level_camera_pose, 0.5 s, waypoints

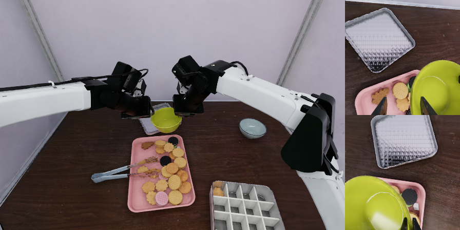R 29 406 501, -29 86 41, 95 22 22, 6. L -92 394 499, 37 72 58, 93 -30 -22, 39. Camera 575, 0 63 78, 100 0 0
R507601375471586541595522522006 L477599375537572558593470478039

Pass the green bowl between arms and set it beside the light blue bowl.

R503600374463584540592529525000 L475593374538573557593470477040
